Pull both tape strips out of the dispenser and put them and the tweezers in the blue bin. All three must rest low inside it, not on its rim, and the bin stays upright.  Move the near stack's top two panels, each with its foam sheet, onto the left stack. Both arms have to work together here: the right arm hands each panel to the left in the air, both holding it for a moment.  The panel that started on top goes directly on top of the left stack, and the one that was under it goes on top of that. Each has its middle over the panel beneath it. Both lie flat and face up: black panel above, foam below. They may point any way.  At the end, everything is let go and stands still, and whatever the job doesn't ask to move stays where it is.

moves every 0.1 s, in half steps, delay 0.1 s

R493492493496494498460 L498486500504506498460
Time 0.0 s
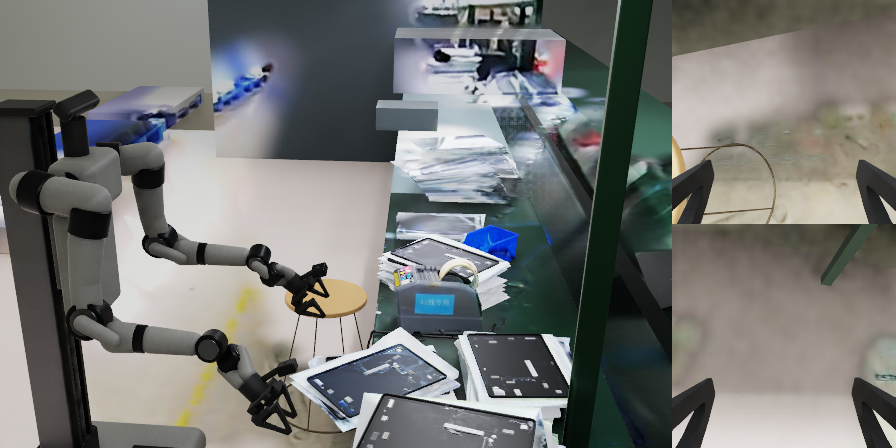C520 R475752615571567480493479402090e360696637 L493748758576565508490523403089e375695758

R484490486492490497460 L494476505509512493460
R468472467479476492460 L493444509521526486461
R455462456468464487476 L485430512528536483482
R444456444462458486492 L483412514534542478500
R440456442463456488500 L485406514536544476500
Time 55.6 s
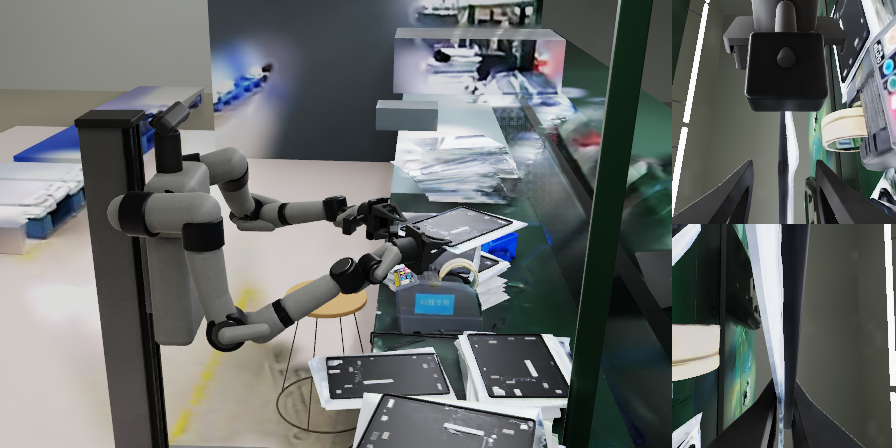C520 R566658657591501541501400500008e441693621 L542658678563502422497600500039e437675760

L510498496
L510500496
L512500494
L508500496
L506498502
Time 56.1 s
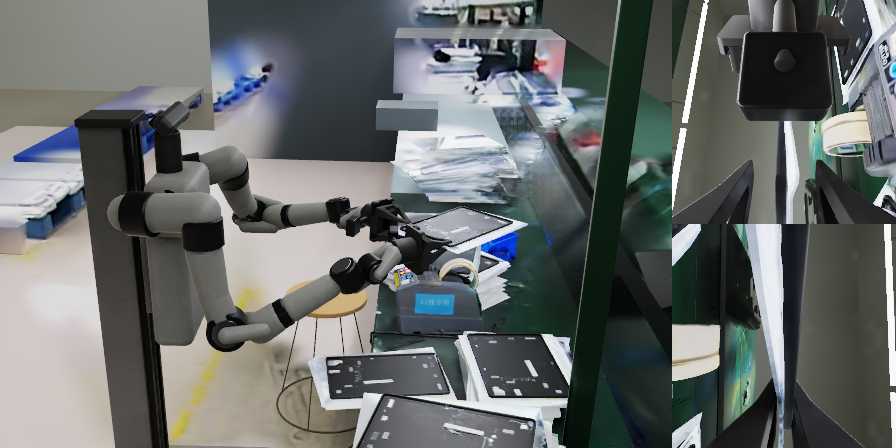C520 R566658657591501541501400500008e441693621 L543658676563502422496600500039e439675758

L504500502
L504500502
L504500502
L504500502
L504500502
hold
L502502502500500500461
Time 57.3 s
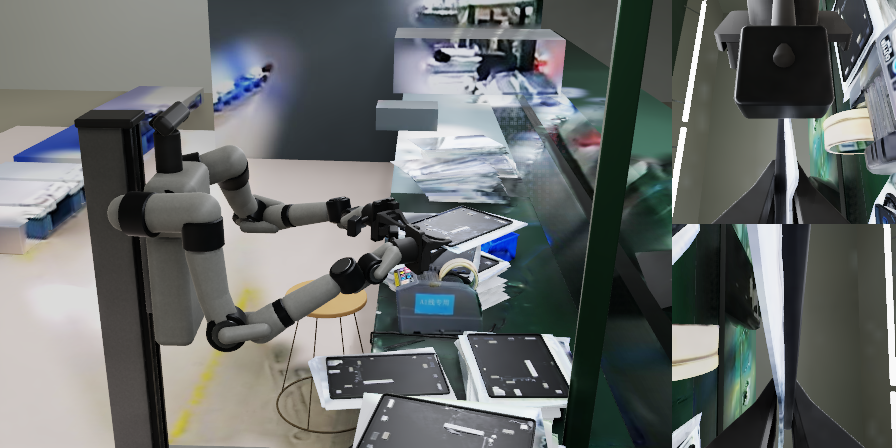C520 R566658657591500541501400500009e441693621 L544658677564502423497600501009e440675758

hold
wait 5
R500504500500500500529
R500504498500500500529
R500506500500500500522
R500512498
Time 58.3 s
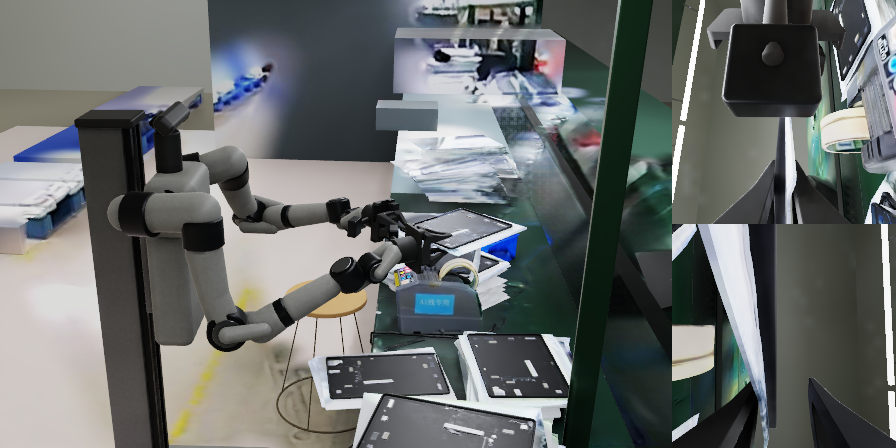C520 R566657657591499541500400499035e440693621 L544659677564503423496600500009e439675758

R492512494
R484512493
R467512483 L498504512502496498492
R453516476 L497512526502492498492
R457522474500502506500 L494518552500482498492
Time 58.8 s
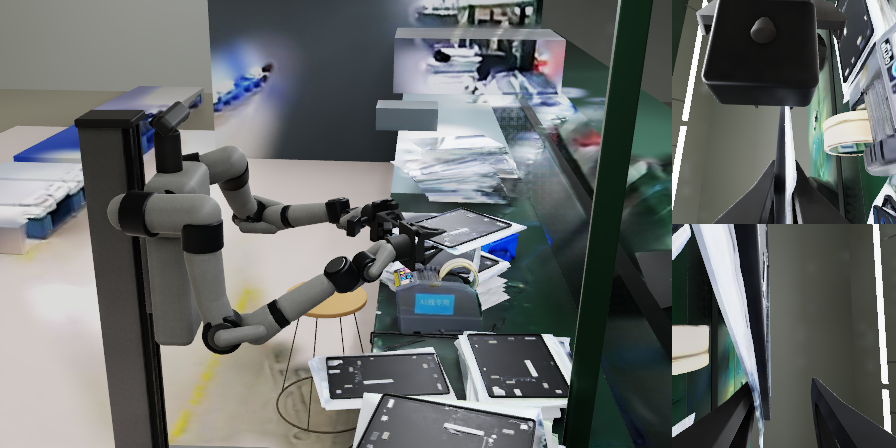C520 R561655656591497542497400498036e438695621 L543658677564502423497600499009e438676758

R467530471500504510500 L497532574502476498492
R475528479502504512500 L493530564502480498492
R489530478509506518488 L490536554502482498492
R499532476513510525488 L488536557502480494492
R501530478513510523494 L492540552502482496492
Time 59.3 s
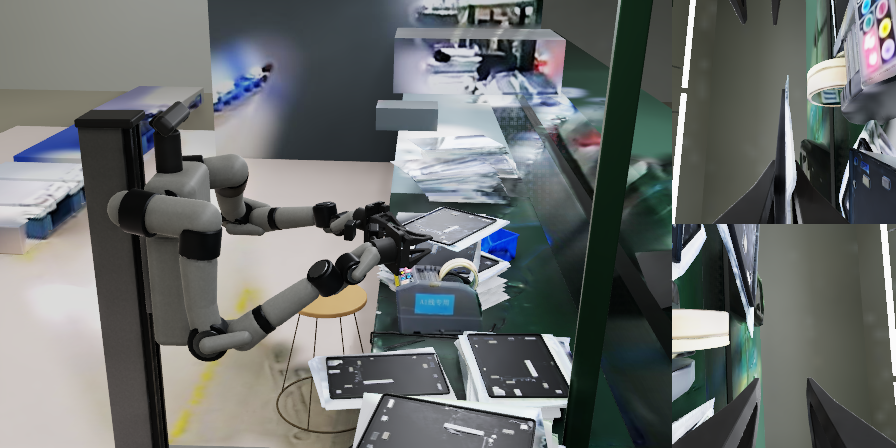C520 R554658651592504539508401492023e431699621 L542665693577500437498600498009e428679762

R499526482515508521500 L494554538502488498492
R499532482517510527500 L493562530502490498492
R499528484513508524500 L497554526502492498492
R499526486515508523500e498504512 L499546516
R499532484521510529500 L500538508
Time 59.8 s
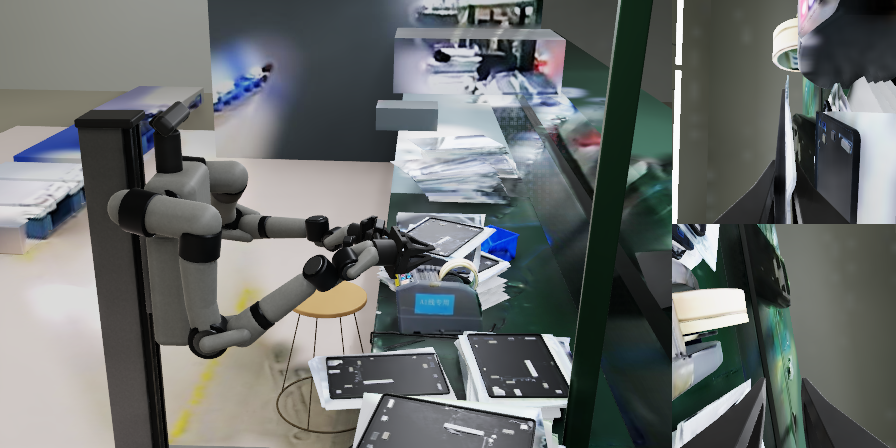C520 R554660646593514533521404480023e430700626 L541677700582501443498600499009e421681762

R497532484523510533500 L498532502
R497532484523510533500 L498534498
R497532484523512531500 L498532498
R497530482521512531500 L500530500
R497528482521512533500 L498522500
